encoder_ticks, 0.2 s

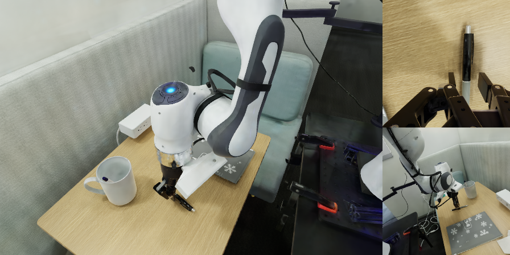R joints -5 42 17 -124 -46 163 72, 486 164 26, -1 0 -100, 36 93 0, 35. Camera 308 478 604, 29 -68 -67, -92 -39 0
1988,2521,2245,633,1525,3898,2862,35

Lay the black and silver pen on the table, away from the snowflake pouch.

2009,2553,2226,663,1513,3907,2875,36
